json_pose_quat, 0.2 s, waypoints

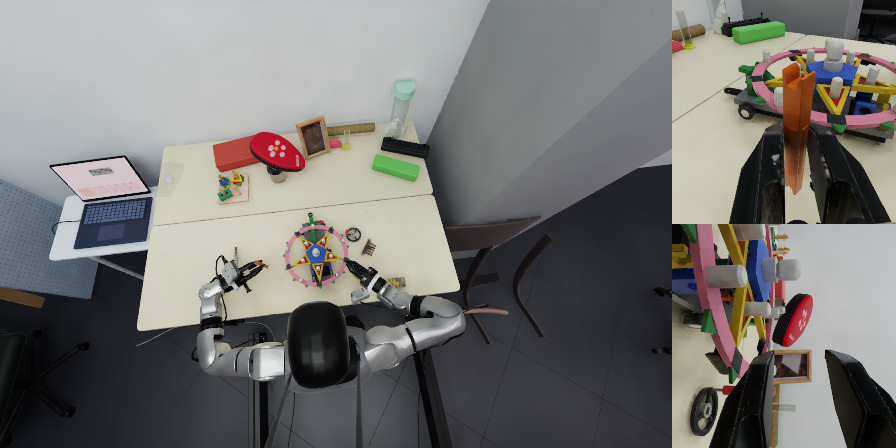R 250 -87 129, 67 74 -9, 8 5 100, 30. L 278 200 127, 49 -86 -12, -87 -50 2, 12. Camera 45 -41 994, 38 -2 -93, -9 -100 -2
{"right": {"position": [0.250, -0.087, 0.129], "rotation": [0.234, 0.277, 0.686, 0.631], "gripper": 0.030}, "left": {"position": [0.278, 0.200, 0.127], "rotation": [0.339, 0.652, -0.370, 0.568], "gripper": 0.012}}

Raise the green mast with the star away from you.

{"right": {"position": [0.248, -0.094, 0.106], "rotation": [0.239, 0.268, 0.718, 0.596]}, "left": {"position": [0.276, 0.209, 0.121], "rotation": [0.332, 0.653, -0.381, 0.564], "gripper": 0.000}}
